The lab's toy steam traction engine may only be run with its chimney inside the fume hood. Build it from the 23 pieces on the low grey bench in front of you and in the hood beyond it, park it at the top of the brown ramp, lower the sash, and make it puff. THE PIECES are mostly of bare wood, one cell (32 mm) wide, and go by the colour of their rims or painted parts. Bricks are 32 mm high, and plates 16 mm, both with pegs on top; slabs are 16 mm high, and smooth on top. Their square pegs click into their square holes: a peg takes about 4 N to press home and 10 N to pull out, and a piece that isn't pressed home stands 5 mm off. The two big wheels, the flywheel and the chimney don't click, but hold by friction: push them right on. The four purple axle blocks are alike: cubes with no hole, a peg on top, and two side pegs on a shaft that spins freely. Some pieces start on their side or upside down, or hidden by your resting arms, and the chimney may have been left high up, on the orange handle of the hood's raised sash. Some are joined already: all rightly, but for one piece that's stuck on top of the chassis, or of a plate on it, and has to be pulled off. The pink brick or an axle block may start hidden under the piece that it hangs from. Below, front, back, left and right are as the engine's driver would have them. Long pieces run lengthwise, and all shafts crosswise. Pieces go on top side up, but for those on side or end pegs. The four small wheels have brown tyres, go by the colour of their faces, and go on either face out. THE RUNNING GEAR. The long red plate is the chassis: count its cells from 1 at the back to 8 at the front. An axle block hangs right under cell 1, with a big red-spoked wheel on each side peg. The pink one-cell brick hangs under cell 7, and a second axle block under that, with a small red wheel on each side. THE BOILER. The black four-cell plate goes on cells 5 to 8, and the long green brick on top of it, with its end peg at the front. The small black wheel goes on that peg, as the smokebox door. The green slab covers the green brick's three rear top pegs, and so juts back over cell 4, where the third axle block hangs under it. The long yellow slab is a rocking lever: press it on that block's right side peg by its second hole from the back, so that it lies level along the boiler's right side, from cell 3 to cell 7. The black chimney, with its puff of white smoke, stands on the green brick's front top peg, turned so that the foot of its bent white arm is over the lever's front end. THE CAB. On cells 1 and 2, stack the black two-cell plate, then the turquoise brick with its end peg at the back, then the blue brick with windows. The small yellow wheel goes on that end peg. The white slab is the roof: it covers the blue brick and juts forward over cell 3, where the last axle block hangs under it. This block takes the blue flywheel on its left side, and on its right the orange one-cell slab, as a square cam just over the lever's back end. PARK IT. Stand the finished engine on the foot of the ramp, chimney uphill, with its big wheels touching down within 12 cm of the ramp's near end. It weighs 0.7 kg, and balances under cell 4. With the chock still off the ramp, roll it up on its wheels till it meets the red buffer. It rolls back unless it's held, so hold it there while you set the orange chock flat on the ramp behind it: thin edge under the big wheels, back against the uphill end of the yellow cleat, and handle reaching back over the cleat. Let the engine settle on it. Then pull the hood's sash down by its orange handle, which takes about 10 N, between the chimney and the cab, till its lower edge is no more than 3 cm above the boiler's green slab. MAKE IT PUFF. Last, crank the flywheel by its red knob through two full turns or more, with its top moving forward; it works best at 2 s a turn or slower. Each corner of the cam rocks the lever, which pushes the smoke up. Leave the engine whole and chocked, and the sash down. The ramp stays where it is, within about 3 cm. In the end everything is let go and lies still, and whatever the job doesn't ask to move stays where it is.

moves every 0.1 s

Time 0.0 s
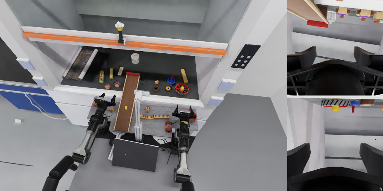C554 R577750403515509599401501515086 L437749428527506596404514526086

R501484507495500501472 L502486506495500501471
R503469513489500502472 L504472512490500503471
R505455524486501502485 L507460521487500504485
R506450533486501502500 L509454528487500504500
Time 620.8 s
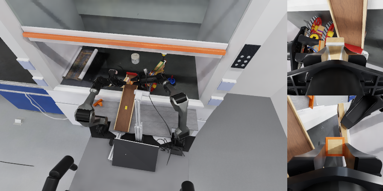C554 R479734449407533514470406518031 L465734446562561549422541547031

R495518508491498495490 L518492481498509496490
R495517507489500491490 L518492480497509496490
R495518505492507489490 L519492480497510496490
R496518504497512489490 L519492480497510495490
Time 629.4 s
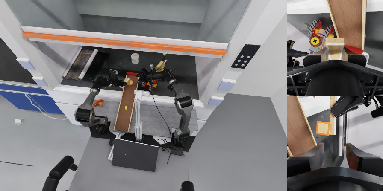C554 R492721449411539525462408509037 L465735445562563547422540548031

R531488514506508496500
R531490515506509496540
R535489516507510496540
R541486518509512495533
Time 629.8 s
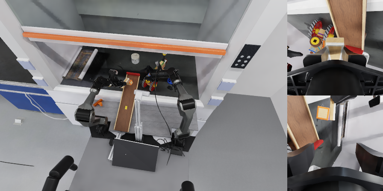C554 R502716451415540534459409505076 L465735445562563547422540548031

R533491516507510496514
R535494516507510494505
R539495517508511493500
R546493518509513491500
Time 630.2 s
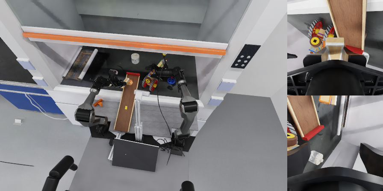C554 R512711453420541544455411500085 L465735445562563547422540548031

R535497516507511493500
R536504518506510490500
R541510522507510486500
R539511522506510486500
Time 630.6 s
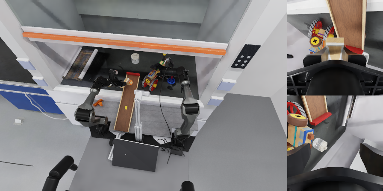C554 R522710456427545551446416498085 L465735445562563547422540548031

R540515523506509483500
R541519525506508480500
R534516522505507484500
R537519524505507482500
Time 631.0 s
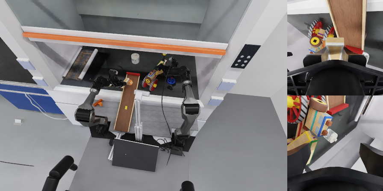C554 R532714458438554556432427496085 L465735445562563547422540548031

R541523526504507479500
R535521525503506483500
R540522525503507482500
R544522526503507479500
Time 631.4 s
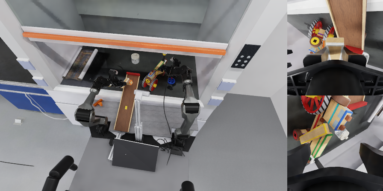C554 R540718461449563559420440495085 L465735445562563547422540548031

R540518524503506482500
R543518524503506481500
R548518525504506479500
R543515523504506481500
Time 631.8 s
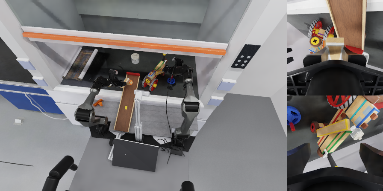C554 R550723464462571560411455496085 L465735445562563547422540548031

R546514523504506480500
R551513523504507478500
R546511521504506481500
R549510521503506479500
